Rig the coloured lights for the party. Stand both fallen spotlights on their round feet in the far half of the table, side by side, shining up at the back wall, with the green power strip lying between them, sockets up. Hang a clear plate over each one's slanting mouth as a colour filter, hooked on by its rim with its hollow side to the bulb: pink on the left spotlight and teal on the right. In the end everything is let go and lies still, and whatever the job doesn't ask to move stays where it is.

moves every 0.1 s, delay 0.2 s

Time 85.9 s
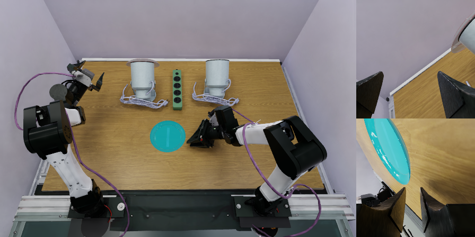C558 R511707353426563525559578479021 L415659420545476586580553473082

R497503508502502498500
R499501508502502498500
R500501508502502498500
R500501508502502498500
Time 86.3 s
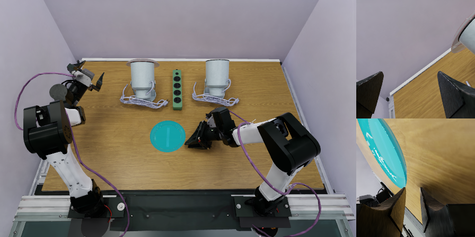C558 R510710353426563524559578478021 L415659420545476586580553473082

R500501507502502498500
R496501509502503497500
R492500511502503498500
R493500509502503498500
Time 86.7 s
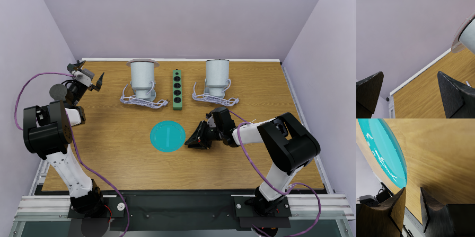C558 R510710353426563525559578478021 L415659420545476586580553473082

R493500508
R493501506
R492500506
R491500505
